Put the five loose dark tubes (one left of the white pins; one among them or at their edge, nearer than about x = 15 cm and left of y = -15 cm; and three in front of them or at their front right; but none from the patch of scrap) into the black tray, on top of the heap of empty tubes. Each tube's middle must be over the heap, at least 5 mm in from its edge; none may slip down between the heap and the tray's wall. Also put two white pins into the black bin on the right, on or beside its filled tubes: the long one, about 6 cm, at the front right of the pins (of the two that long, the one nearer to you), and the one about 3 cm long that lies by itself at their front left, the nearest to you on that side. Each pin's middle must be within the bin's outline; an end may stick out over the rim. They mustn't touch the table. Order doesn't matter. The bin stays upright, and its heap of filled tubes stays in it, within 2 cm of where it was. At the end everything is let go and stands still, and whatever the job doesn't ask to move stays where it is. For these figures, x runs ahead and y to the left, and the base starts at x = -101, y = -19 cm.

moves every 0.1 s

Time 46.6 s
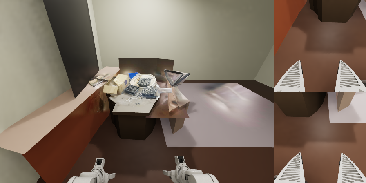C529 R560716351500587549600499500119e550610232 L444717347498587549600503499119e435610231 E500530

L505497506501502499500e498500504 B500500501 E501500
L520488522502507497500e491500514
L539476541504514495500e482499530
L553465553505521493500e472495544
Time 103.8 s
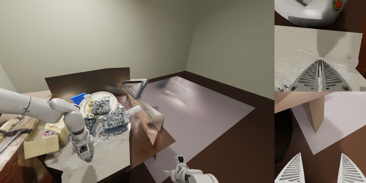C529 R562713352500587549600499500119e553608232 L431665342500600501415500447007e398514299 E500530

L501500498
L501500498
L501500498
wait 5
L498500509501496499500e500501501
L490498535505485498500e502502503
L475494571510472497500e504504505
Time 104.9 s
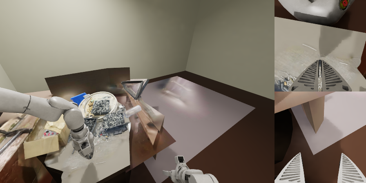C529 R562713352500587549600499500119e553608232 L430664350502600504424505435007e398514300 E500530

L456488597515462497500e505506507
L437482606518456497500e506507508
L423475602519455497500e507507508
L419471586518459498500e506507508
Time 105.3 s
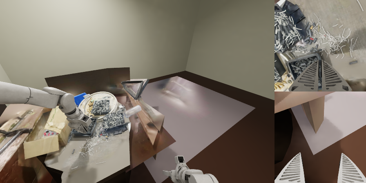C529 R562713352500587549600499500119e553608232 L407655391499596529474528408007e400516302 E500530

L427474563515467499500e505506506
L450483535509479499500e503505504
L477493514504491500500e502503503
L493499505
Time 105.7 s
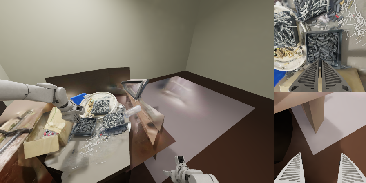C529 R562713352500587549600499500119e553608232 L391649403492592538498538407007e401517303 E500530

L497500502
L498500502
L498500502
L498499502
L498500502
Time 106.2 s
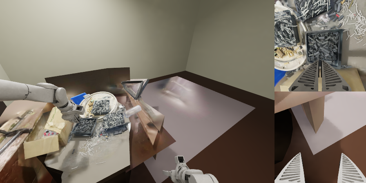C529 R562713352500587549600499500119e553608232 L391649404492592538498538408007e402517303 E500530

hold
hold
hold
L500506500
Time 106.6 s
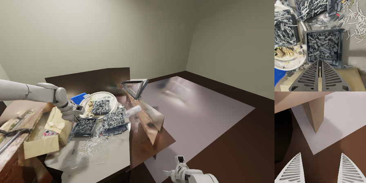C529 R562713352500587549600499500119e553608232 L390649404491592539498539408007e402518304 E500530

L500512500
L501516499
L502516499
L502516499
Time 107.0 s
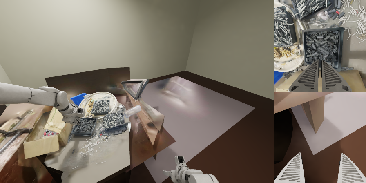C529 R562713352500587549600499500119e553608232 L390655404491592539498539408007e403521305 E500530

L501515500
L501513500
L502509499
L502505499499500500514
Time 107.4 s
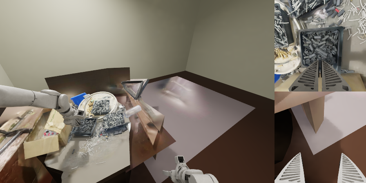C529 R562713352500587549600499500119e553608232 L390659404491592538498538408009e404524307 E500530

L501503500500500500514
L501501500500500500508
hold
L501495499
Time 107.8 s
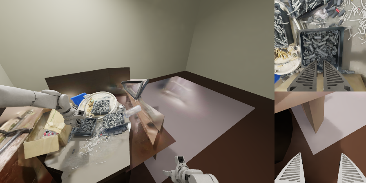C529 R562713352500587549600499500119e553608232 L391659404491592539498539408018e404524307 E500530

L501489499
L499485499
L498484500
L498484500
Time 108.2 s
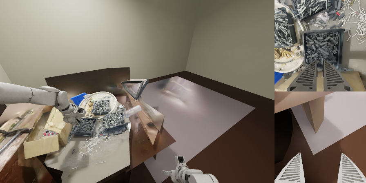C529 R562713352500587549600499500119e553608232 L391653404491592538499538408018e403520305 E500530

L499485500
L499491500
L499497500
L498501498
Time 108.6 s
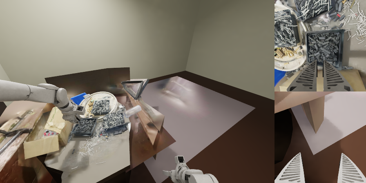C529 R562713352500587549600499500119e553608232 L391650404491592539499539408018e402518304 E500530

L498501498
L498501499
hold
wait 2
L506501499500500499500e501499501
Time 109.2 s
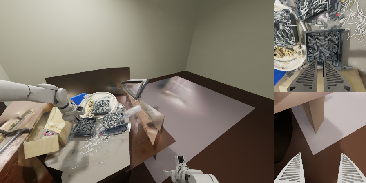C529 R562713352500587549600499500119e553608232 L391650404491592538498538408018e402518304 E500530

L525504496499498496500e502498502
L551506492499496492500e504495503
L569510482497495490500e506492504
L577514466494494490500e508490505
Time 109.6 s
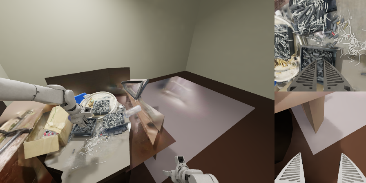C529 R562713352500587549600499500119e553608232 L411654397499594534509534406018e404516305 E500530

L579516448490493491500e509489505
L573516430487493494500e509488505
L561514417485494497500e509488504
L546510410484496500500e508488504
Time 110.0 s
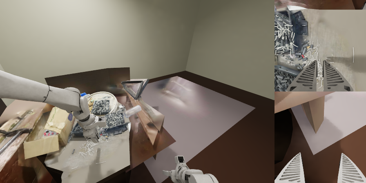C529 R562713352500587549600499500119e553608232 L438660367504599515521514403018e407512307 E500530

L532505415484498503500e507490503
L519501430487500503500e506492503
L509500456493501502500e503495501
L504499483e501497500
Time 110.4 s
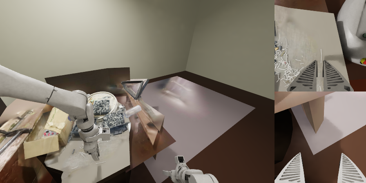C529 R562713352500587549600499500119e553608232 L444661343501600501521501402018e409509307 E500530

L502499496
hold
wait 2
L502506499499499500495
L504512499499500500495
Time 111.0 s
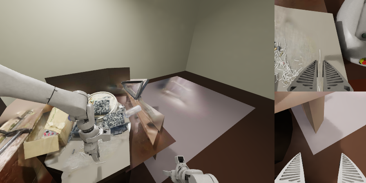C529 R562713352500587549600499500119e553608232 L445662343500600500521500402015e409509308 E500530

L504515501
L506515501
L505514501
L505511500
